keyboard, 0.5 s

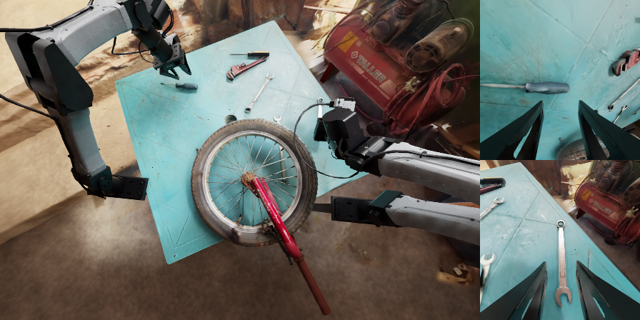R 267 570 272, 8 66 75, 100 -1 -9, 42. L -241 556 469, 27 96 -2, 96 -27 11, 51. Camera 632, -4 97 24, 100 5 0

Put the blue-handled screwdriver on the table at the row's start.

R> x1 L> k15 q57 j2
